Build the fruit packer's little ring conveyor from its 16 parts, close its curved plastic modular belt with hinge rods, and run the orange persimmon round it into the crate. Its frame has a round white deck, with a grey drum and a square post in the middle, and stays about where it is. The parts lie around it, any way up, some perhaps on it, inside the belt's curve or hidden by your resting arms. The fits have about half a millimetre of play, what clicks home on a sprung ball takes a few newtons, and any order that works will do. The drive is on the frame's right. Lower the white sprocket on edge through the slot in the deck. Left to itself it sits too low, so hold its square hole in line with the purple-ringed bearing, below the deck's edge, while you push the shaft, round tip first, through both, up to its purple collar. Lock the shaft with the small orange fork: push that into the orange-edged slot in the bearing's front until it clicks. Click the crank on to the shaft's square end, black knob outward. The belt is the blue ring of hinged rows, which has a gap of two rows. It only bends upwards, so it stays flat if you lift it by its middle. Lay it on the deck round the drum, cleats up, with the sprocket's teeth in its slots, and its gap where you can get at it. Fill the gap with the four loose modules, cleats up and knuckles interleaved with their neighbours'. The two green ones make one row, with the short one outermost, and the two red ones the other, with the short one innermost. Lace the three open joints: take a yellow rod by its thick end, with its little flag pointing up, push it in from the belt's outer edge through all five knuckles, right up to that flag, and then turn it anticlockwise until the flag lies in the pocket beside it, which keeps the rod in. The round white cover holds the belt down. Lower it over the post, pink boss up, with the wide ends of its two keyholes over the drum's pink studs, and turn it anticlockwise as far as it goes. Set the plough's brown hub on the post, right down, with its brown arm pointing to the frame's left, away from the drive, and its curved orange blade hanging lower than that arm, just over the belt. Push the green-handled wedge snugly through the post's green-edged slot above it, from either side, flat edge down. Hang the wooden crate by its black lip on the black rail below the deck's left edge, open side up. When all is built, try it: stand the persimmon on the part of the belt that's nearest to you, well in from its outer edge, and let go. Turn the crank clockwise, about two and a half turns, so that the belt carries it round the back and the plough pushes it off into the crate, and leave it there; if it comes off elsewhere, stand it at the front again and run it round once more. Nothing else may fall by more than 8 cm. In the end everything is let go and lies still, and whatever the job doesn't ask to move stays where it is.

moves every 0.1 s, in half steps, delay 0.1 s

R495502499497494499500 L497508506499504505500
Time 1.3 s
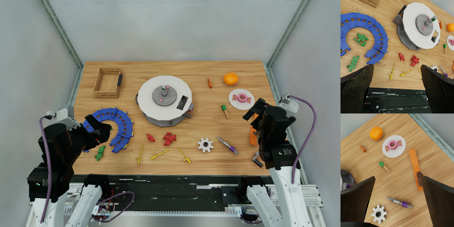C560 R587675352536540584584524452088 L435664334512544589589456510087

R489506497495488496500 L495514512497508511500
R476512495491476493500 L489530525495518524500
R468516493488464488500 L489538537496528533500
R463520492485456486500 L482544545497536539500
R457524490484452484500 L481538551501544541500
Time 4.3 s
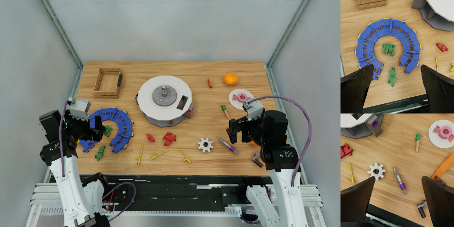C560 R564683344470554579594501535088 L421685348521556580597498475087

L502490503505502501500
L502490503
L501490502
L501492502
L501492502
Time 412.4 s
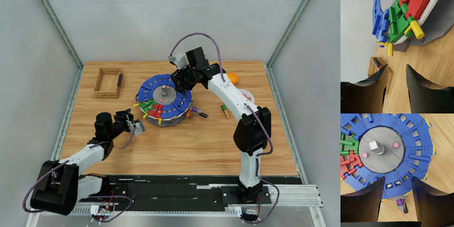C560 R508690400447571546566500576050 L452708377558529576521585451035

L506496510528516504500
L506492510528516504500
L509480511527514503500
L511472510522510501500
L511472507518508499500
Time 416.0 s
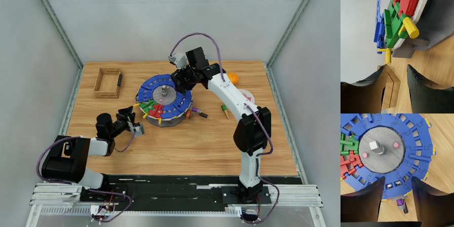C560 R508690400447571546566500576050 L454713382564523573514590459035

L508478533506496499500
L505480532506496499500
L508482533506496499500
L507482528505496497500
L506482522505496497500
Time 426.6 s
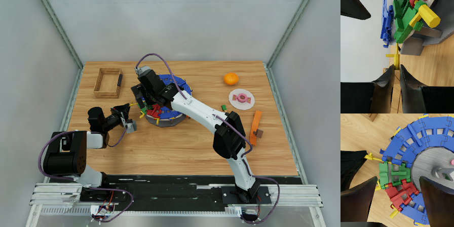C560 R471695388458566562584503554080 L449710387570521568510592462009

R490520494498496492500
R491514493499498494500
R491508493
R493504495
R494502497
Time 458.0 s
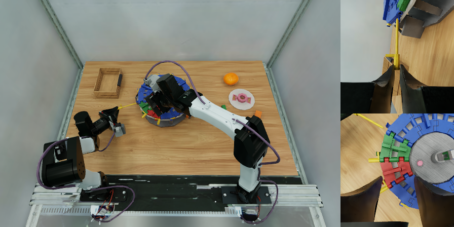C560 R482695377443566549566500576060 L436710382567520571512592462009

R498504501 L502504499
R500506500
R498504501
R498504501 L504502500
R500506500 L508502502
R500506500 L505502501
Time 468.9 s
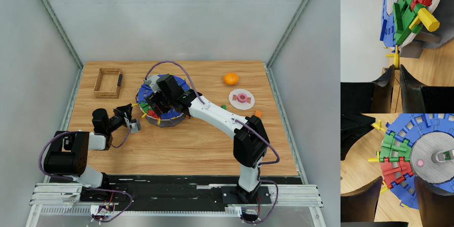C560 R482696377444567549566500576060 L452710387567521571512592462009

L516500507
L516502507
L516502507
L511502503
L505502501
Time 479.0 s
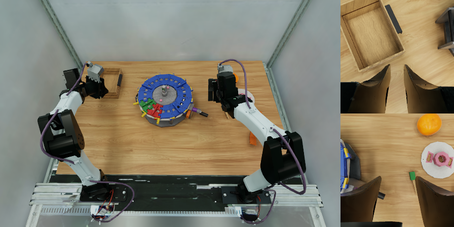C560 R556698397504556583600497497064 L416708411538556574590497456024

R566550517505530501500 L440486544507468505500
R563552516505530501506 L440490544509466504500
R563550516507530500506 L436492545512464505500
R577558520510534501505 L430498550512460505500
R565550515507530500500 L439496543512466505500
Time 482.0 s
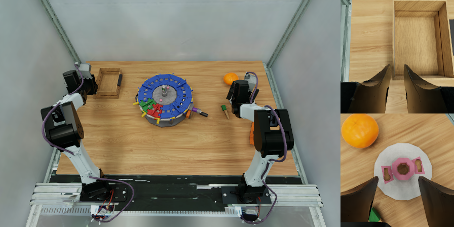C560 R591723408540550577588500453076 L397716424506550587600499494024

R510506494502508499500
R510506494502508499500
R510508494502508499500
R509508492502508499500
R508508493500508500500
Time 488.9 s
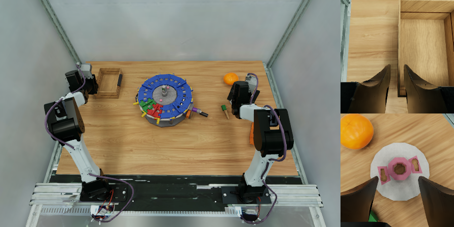C560 R592724407543549575587501450076 L394723429505550587600499495024

L500498500501500502476
L500498500501500502486
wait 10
L497486499
L499474498
L499448498
L500422500
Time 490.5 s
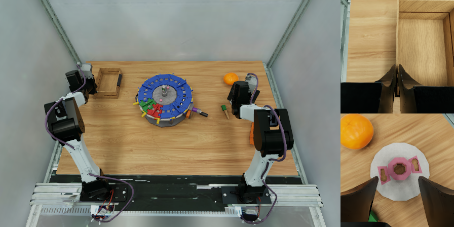C560 R592724407543549575587501450076 L395723429505550586600499495003

L529422494500514500497
L561428494504528500497
L591438493507542500497
L610450494508552498497
L593460492507544496497
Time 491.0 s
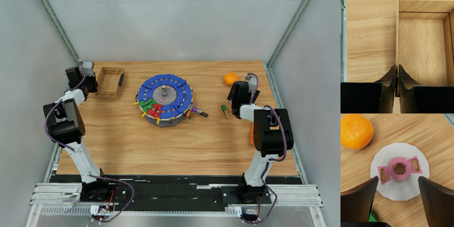C560 R592724407543549575587501450076 L402717428513553584599501484003

L583466488504542495497
L571466486504536495497
L566464487504534495497
L561460490507532496497
L553458492509528495497
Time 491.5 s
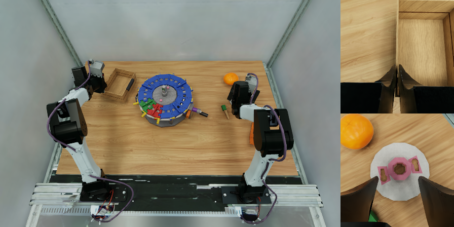C560 R592724407543549575587501450076 L413718426528555579595500467003

L547460493509522495497
L540460493509516495497
L538464489509514495497
L540468488508512493497
L539474487508512493497
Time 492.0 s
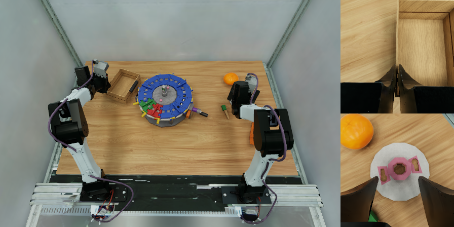C560 R592724407543549575587501450076 L418718425532554577592500462004

L536474490508512493497
L529470494510510494497
L525464499511510496497
L522460501513508495497
L520458502513508495497
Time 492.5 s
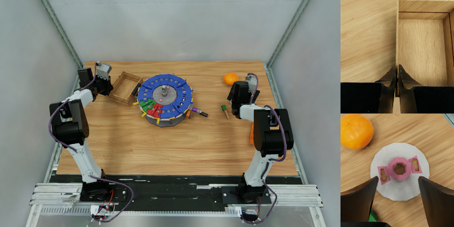C560 R592724407543549575587501450076 L420720423533556576592499460004

L517458502513508495497
L517460502510508494497
L517460502510508494497
L517460502510508494497
L517460502510508494497
L517462502510508494497
L517460502510508494497
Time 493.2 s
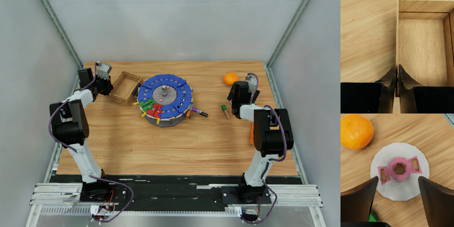C560 R592724407543549575587501450076 L420719423534555577592499460004

L517464502509508495497
L514470501509506495497
L514474501507506496497
L514476501507506496497
L514476501507506496497
L514476501507506496497
L514476501507506496497
L513476499507506496497
L512478500507506496497
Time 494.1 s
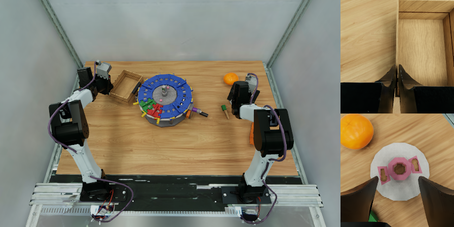C560 R592724407543549575587501450076 L421717424535553577591500459004

L509484499504504495497
L507492500
L504496500
L503498498
L503498498
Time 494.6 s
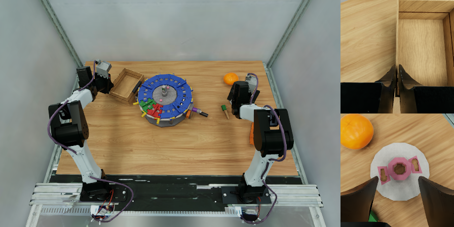C560 R592724407543549575587501450076 L422715424537551578590500457004

hold
L506498494
L510498489501498497497
L510498489
L512496488
L510494489
L507494491
L501496495
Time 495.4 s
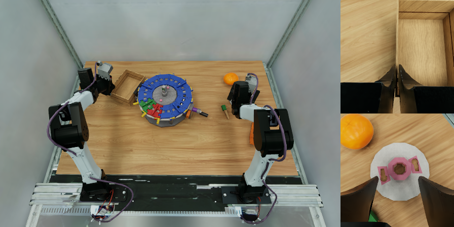C560 R592724407543549575587501450076 L424715421538551577590500456004

L498496501501494497497
L497498502501494497497
L496500500499494498497
L496500500
L496500500
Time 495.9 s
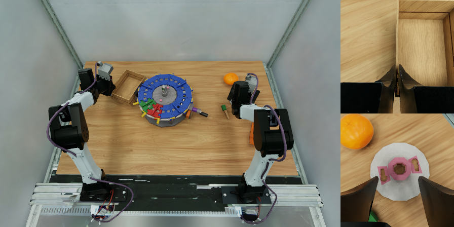C560 R592724407543549575587501450076 L425715421538550578590499457004

L496500500
L496498500
L496500500
L496500500
L496500500
L496500500
L496500500
L496500500
L497500502
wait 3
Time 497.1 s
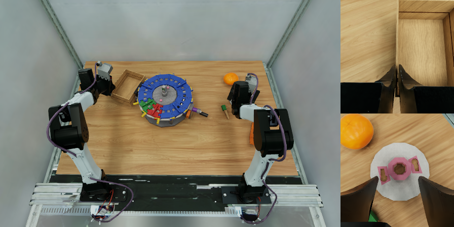C560 R592724407543549575587501450076 L424715421537550578591499459004

hold
L504502500
L510504497
L510504497
L507504496
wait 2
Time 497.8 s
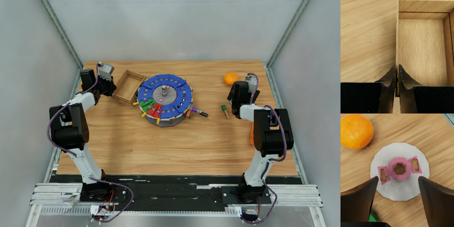C560 R592724407543549575587501450076 L426716420536550578591499459004

hold
L500504500
L500508500
L500512500
L500514500
L500512500
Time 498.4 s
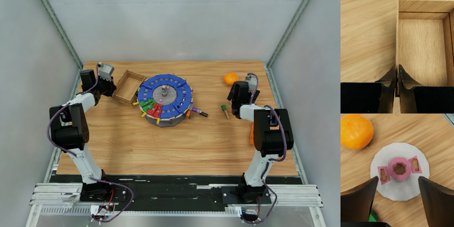C560 R592724407543549575587501450076 L426716420536550579591499459004

L500512500
L500510500
L500510500
L500510500
L500510500
L500510500
L500512500
L500510500
L500510500
L500510500
L500510500
L500510500
L500510500
L500510500
L500510500
L500510500
L500510500
L500510500
L500508500
L500508500
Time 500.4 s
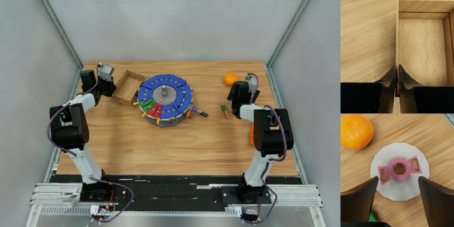C560 R592724407543549575587501450076 L426716420536550579591499459004

L500506500
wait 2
L500506500
L500510500
L500514500
L500516500
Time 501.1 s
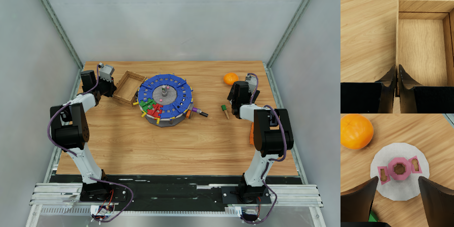C560 R592724407543549575587501450076 L426717421536550579591499459004

L501514497
L501514497
L501514497
L501514497
L501512497
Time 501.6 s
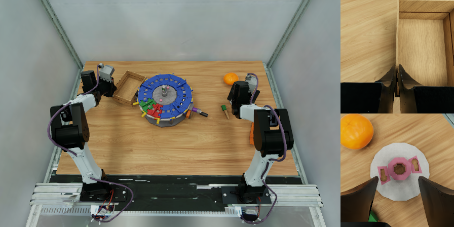C560 R592724407543549575587501450076 L426717421536549579591500459004

L501512497
L501512497
L501512497
L501512497
L500512496
L500510496
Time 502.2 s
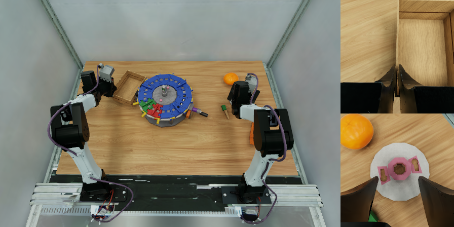C560 R592724407543549575587501450076 L425718421536549579591499459004

L501510495
L500512493
L499516491
L499516491
L499516491
L499514491
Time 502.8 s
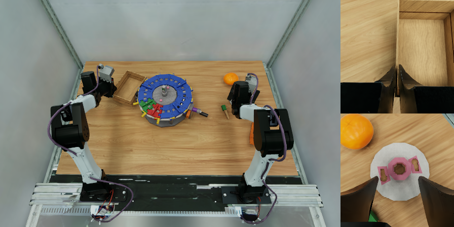C560 R592724407543549575587501450076 L426718421537548580591499459004

L499514491
L499514491
L498514492
L499516491
L499514491
L498514492
L498514492
L498514492
L498514492
L499514494
L499514494
L499512494
L499514494
L499514494
L499512494
L499512494
L499514494
L499512494
L499512494
L499512494
L499512494
L499512494
L498516492
L497518490
L497518490
L497518490
L497516490
L497516490
L498516492
L498514492
L498514492
L498514492
L498514492
L498514492
L496514489
L494514485
L495512487
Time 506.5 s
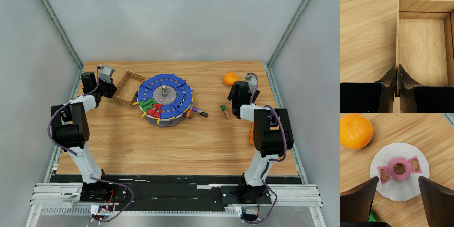C560 R592724407543549575587501450076 L425719421537548580591499459004

L497510488
L498510489
L498510489
L497510488
L497508488
L497508488
L498510489
L499504494497502502520
L502500499497502502520
L502500499497500502517
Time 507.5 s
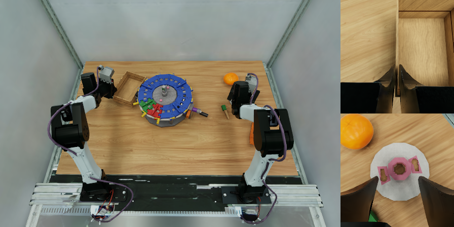C560 R592724407543549575587501450076 L425720420536549579591499459021

L503494501
L501494502
L501494502
L501492502
L501492502
L501492502
L501494502
L501494502
L501494502
L501494502
L501494502
L501492502
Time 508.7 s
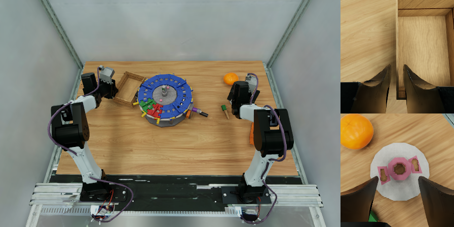C560 R592724407543549575587501450076 L425720420536550579591499459022

L501492502
L501492502
L501492502
L501492502
L501492502
L501492502
L501492502
L501492502
L501492502
L501492502
L501492502
L501492502
R504504502 L499482494
R508508502 L495472487
R512516509 L491458477
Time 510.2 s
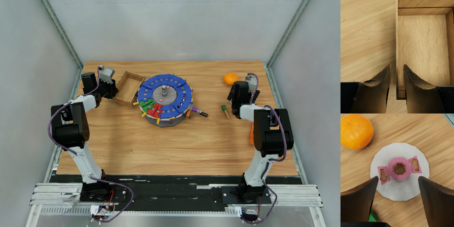C560 R593724407544549575586501450076 L425721420536551579591499459022

R513522514500502500500 L491448468
R510528517 L488442468
R507532519 L484440472507502500500
R506526522 L489452481510502501500
R506516526 L496464489510504501500
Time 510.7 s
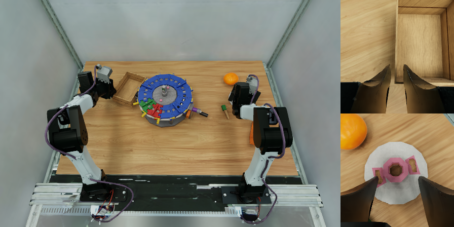C560 R595728407545551574585500448076 L423715415536553577591497460022

R507510531 L499472494510504501500
R505512532 L498472497510502501500
R502510527 L497470499512502500500
R501512525 L496470500513502502500
R501512525 L497468502513502502500
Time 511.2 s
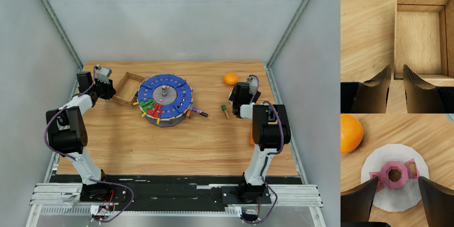C560 R597730409546550574585500447076 L424716414536554576591496459022

R501510525 L497468502513502502500
R499508522 L497468502513502502500
R497504518 L497468502513502502500
R495504519 L497468502514502501500
R495504519 L497468502513502502500
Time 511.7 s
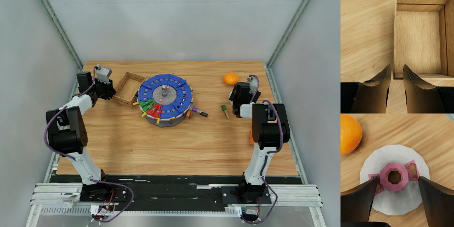C560 R597731410546550574585500447076 L424716414537554576591496459022

R495504519 L496470505513500502500
R496504516 L494470506513500502500
R496504516 L494470506513500502500
R495504512 L494470506513500502500
R497504511 L495470507513500502500
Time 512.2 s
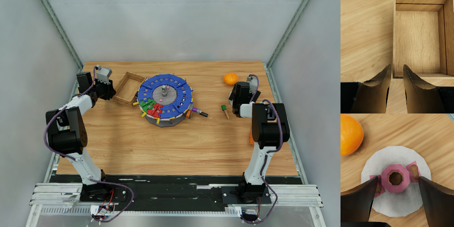C560 R597731411545550574585501448076 L424716414537554576591496459022

R497504511 L494470506513500502500
R497502511 L495472507513500502500
R497502511 L495476507512500500500
R497504511 L495480507510500501500
R496504509 L497480506510500501500
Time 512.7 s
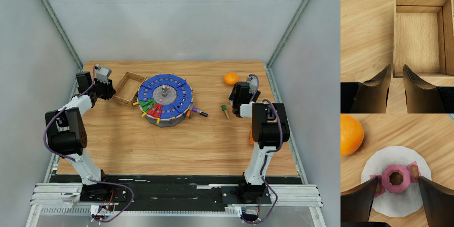C560 R597731411545549574585501448076 L424715414536553576591497459022

R498504508 L498480508510502501500
R498504508 L498480508510502501500
R498504508 L498480508510500501500
R498504508 L497480506510500501500
R498504508 L497480506510500501500
R498504508 L495480507510500501500
R499500505 L496480509510500501500
R500498504 L496478509510500501500
L496478509510500501500
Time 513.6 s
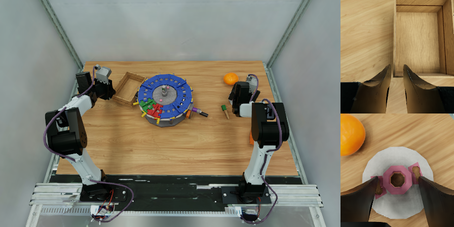C560 R597731412544549575586501449076 L424715414537553577591497459022

L496478509510500501500
L496478509510500501500
L496478509510500501500
R500500500500500500460 L497480506510500501500
R500502500498500501460 L499484505507500500500
R500502500498500501470 L499492503
R500502500498500501485
R499502498498500501485
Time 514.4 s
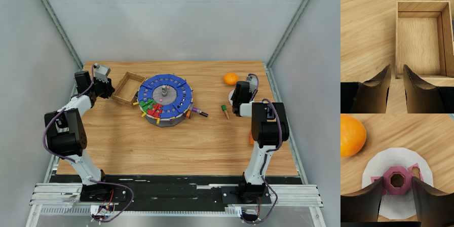C560 R597731413544549575586501449050 L423712415536550579591499459022

R499502498498500501485
hold
hold
hold
hold
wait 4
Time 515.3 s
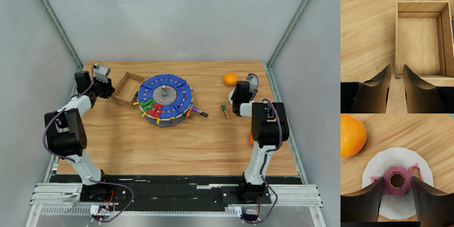C560 R597731413544549575586501449050 L423712415536550579591499458022

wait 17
R501488497 L501492481
R501476497 L499486463500498500500
R500456496 L500472437498496501500
R500438496 L499450424501494502500
R501422497 L498440418503494501500
R487402501509496499490 L495448412499492503507
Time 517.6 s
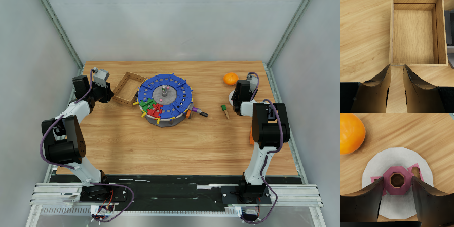C560 R596730410543554572586498450050 L424707404535549580592500460022

R473386504513490499490 L495464408494492501507
R458378504515484498490 L497476407491492501505
R443378501515478498490 L498480406488492500500
R430386499515474498490 L496480405488490500500
R421392495512470497490 L497480404488490500500
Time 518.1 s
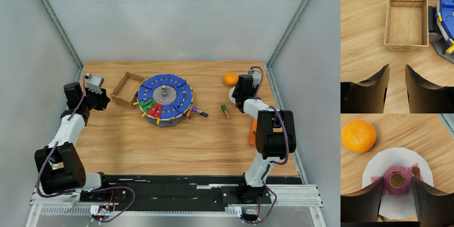C560 R591716408537554575590500456050 L423698388532548582593501463029

R442414499512478497490 L497494428488492500500
R443414498511478496490 L497496428487492501506
R442410497512476497490 L497500423484492500506
R430400492512472497490 L496496410484492500500
R442404499515476498490 L496496426487492501500
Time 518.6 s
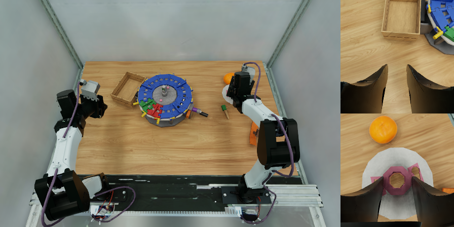C560 R580707404526556579595500469050 L423692375529548583594500467034

R440400500515476498490 L499496427487494501500
R440404496515476498490 L500502421484494500500
R431402489512474497490 L498498409484494500500
R442412492512478497490 L500498426487496501500
R440406493515476498490 L505496425486498499505
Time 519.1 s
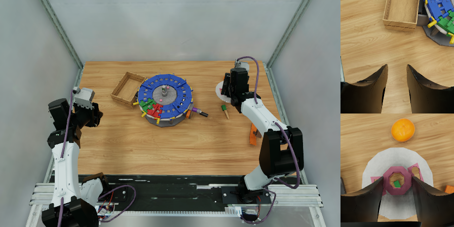C560 R568696402514555582598501482050 L421686362523548584596502473034

R440406493515476498490 L507496422485498497505
R430404488513472499490 L504484412487496498500
R442412492513476499490 L507478429493500500500
R434416490514474501490 L511480456493504500500
R430422483514472501490 L513494479492506498500
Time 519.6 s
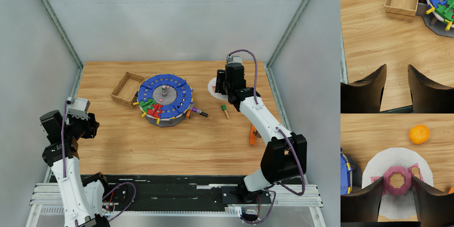C560 R558686399503555584600501496050 L421683349519550584597502476039

R416424479513468499490 L510500489492506498500
R429428486514472501490 L506500494494504497500
R426432485517472502490 L505496497495504499500
R424442484517470502490 L503494498
R412446480517466502490 L503494498
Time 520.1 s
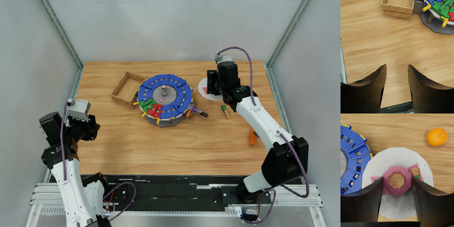C560 R546682395490556582599501511050 L422684348521552583597500475039

R401450477515462503490 L503492498
R398454476516460504490 L503490498
R400454480517460506490 L503490498
R398456481519460505490 L503490498
R397460482519460505490 L503492498
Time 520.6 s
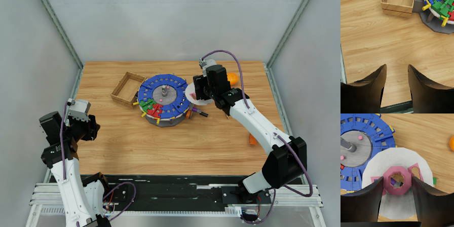C560 R529683388472557577594501534050 L422684348521553582597500475039

R399462485518462508490 L503496498
R421462495518472508490
R429462505518476508490
R436462510518478508490
R434460511519478509490
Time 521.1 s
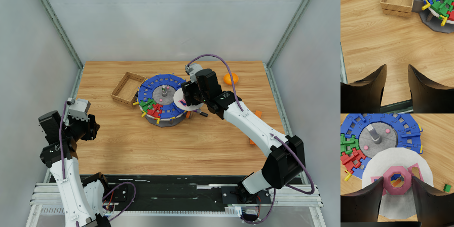C560 R516683383459558571587501549050 L422684348521554582597500475039

R438462509519480509490
R443460510519482509490
R449460511519486509490
R453458514519486509490
R455458515519488509490
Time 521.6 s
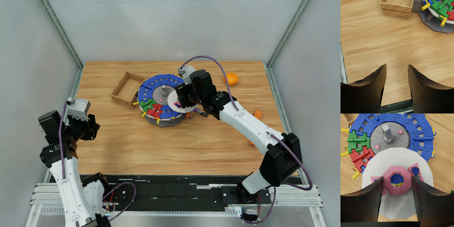C560 R511684381454557567583502556050 L422683348522553582597500474039

R455458515519488509490
R455458515519488509490
R460458514518490510490
R466458517518492510490
R471458517518492510490
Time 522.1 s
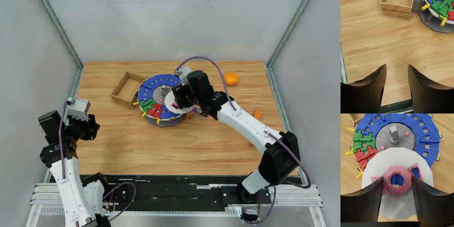C560 R508684380451557566581502559050 L422683348522553582597500474039

R473458518518494510490
R473460518518494510490
R474460520519494509490
R474460520519494509490
R474460520518496510490
